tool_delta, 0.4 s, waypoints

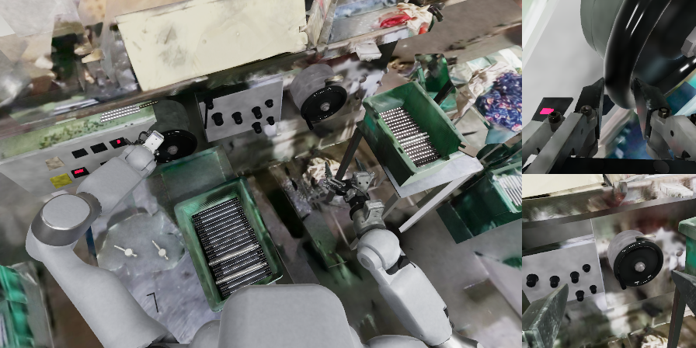R 233 917 505, -16 24 96, 99 0 17, 88. L -417 1139 693, -18 74 65, 75 54 -40, 25. Camera 1129, 0 89 45, 100 0 0

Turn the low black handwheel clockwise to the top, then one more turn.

L557513481500504540494
